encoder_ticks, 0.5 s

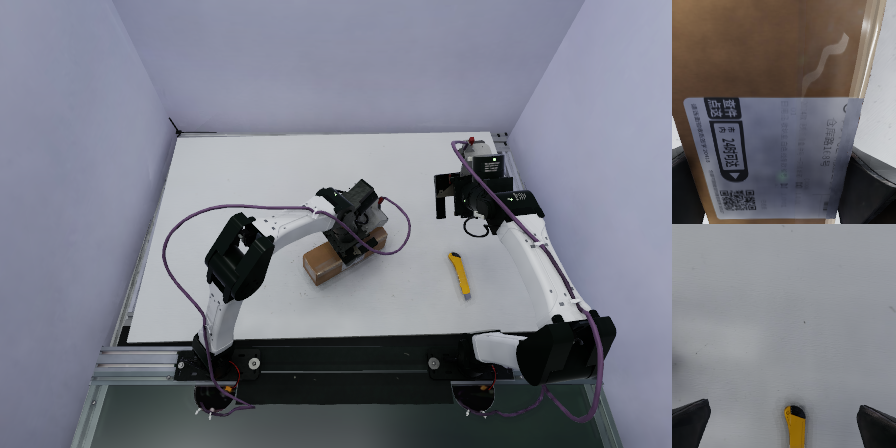R joints 7 73 70 -44 4 -2, 332 -279 212, 72 1 -70, 10 -99 9, 95. L joints -47 118 92 -50 4 11, 285 0 47, 15 -24 -96, -85 -53 0, 71. Camera -173 26 952, 52 -1 -86, -1 -100 1
2133,2873,2843,1549,2099,2023,95,1508,3390,3094,1482,2095,2175,71

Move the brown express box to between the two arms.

2133,2873,2843,1549,2099,2023,95,1513,3408,3092,1527,2107,2183,31
